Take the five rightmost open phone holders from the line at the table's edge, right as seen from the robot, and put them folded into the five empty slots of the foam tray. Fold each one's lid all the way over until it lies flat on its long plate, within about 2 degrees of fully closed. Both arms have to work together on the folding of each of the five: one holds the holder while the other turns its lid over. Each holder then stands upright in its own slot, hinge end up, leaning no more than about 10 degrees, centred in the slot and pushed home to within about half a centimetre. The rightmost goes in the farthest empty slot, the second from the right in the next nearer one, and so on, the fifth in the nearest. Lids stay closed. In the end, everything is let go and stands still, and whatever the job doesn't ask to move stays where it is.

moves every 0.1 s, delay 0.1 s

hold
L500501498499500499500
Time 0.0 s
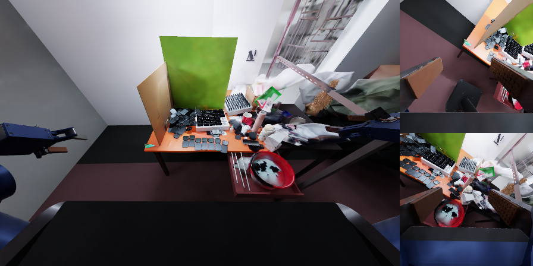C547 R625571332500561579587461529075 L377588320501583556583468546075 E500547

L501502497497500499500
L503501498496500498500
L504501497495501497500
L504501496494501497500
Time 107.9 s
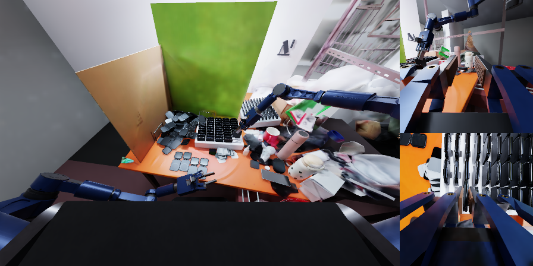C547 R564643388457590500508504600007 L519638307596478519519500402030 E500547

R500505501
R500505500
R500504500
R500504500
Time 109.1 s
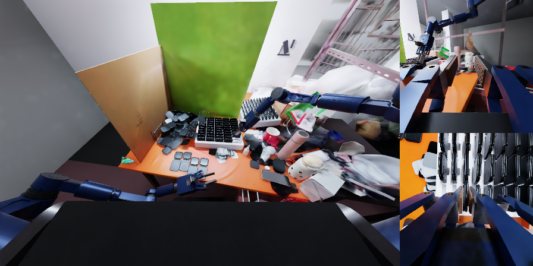C547 R564648388457590500508504600007 L519638307596478519519500402030 E500547

R500505500
R500505499
R500505500
R500505499
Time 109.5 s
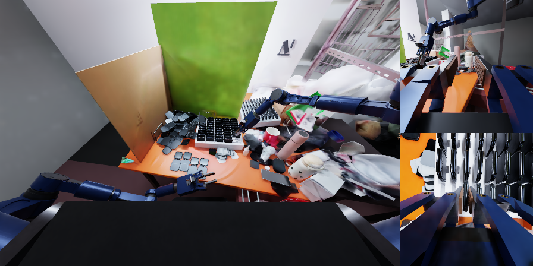C547 R564650388457590500508504600008 L519638307596478519519500402030 E500547

R500505499
R501504500
R500504500
R500503500
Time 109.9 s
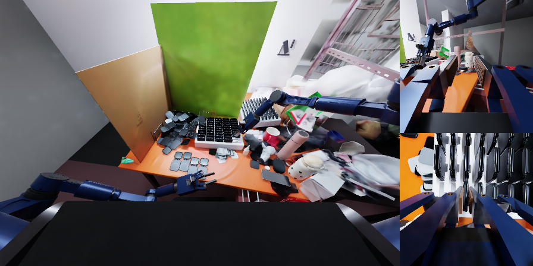C547 R564652388457590500508504600008 L519638307596478519519500402030 E500547

R500503499
R500503500
R500503500
R500500500
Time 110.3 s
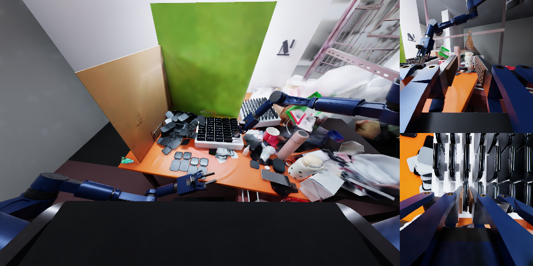C547 R564652388457590500508504600008 L519638307596478519519500402030 E500547

R500500500
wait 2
R500501500500500500514
R500501500500500500510
R501501499500500500507
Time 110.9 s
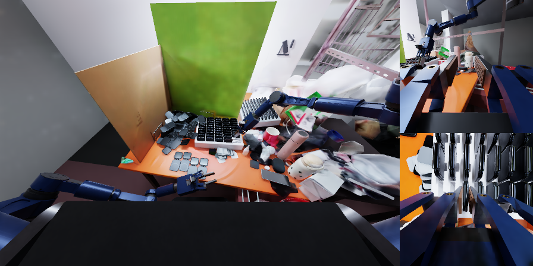C547 R564652388457590500508504600016 L519638307596478519519500402030 E500547

hold
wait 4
R500493500
R500486500
R500476501
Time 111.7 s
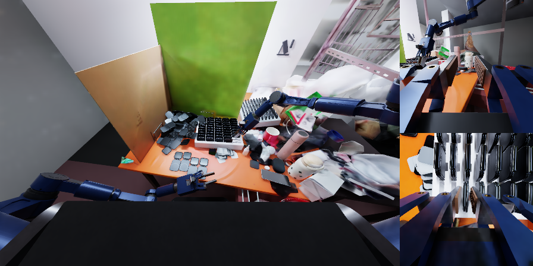C547 R564650388457590500508504600016 L519638307596478519519500402030 E500547

R500468501
R499463484500500500484
R497461467500500500484
R499477481501500500494
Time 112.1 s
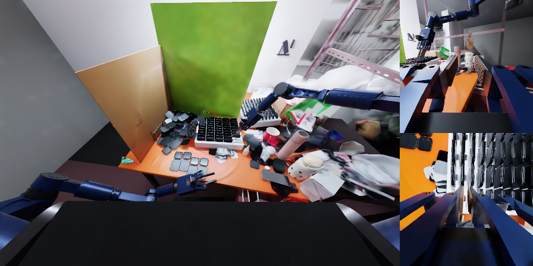C547 R563635380457590499508505600000 L518638307596478519519500402030 E500547

R501494498
hold
hold
hold
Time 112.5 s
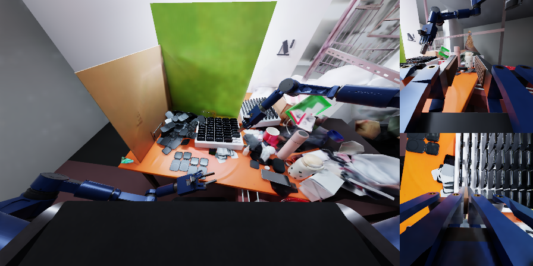C547 R564633380457590500508504600000 L519638307596478519519500402030 E500547

L499501500499500500500
L498503500495501500500
L497506500491501499500
L495510499487501499500
L493513498483502499500
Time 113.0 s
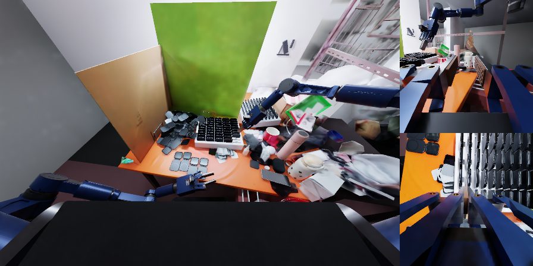C547 R564633380457590500508504600000 L517641307596479520517487402030 E500547

L492514498480502499500
L491516497478502498500
L490518496476502498500
L489520496474501498500
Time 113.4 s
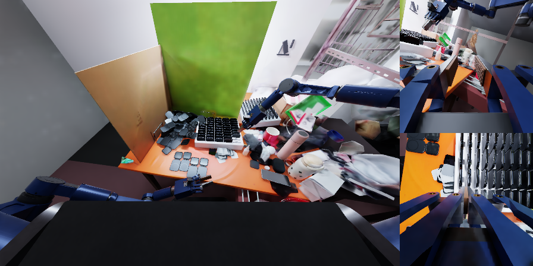C547 R564633380457590500508504600000 L514648305596484523513454412030 E500547

L488519495472501497500
L488520494472501497500
L488520494473500497500
L488519494473500497500
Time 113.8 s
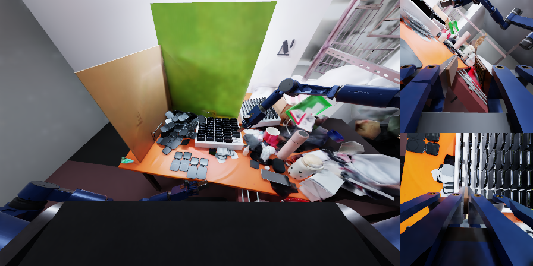C547 R564633380457590500508504600000 L509656303596489528508420440030 E500547

L488519493473500496500
L488518493475500496500
L489517494477500497500
L491514494479499497500
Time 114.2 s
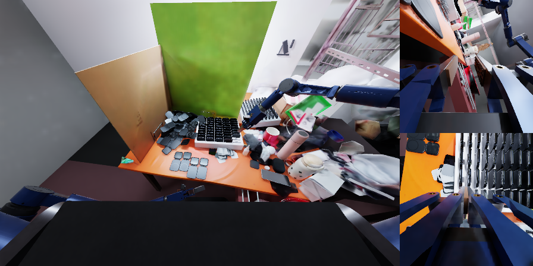C547 R564633380457590500508504600000 L504664300595495530503403476030 E500547

L492512494482499497500
L493510495486499498500
L494507497490499499500
L496504498494499499500
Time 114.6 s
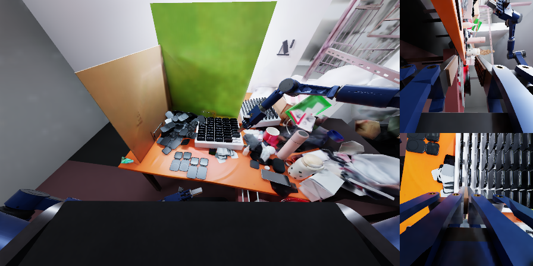C547 R564633380457590500508504600000 L501668298595499532500400498030 E500547

L499501499
hold
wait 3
R499502498
R494506494500501498500
